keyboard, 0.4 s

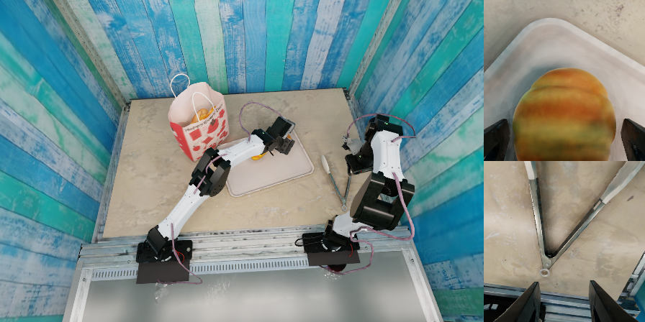R 394 844 430, 0 100 -1, 96 1 27, 33. L 159 948 640, 38 76 53, 80 1 -59, 77. Camera 980, -2 87 49, 100 2 0

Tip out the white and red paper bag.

L> a16 r50 s15 k2 q1
